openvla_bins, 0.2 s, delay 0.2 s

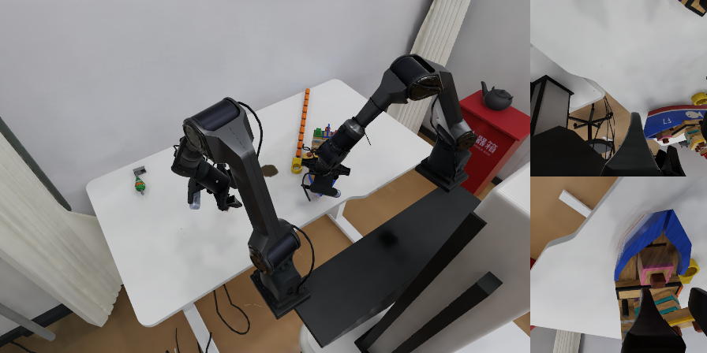R 184 -12 1061, 8 21 98, -97 -21 12, 38. L -83 55 966, 50 42 76, -10 -84 54, 57. Camera 932, 0 -64 -77

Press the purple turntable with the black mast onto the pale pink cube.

134 110 125 125 135 147 75 121 129 137 123 124 148 117
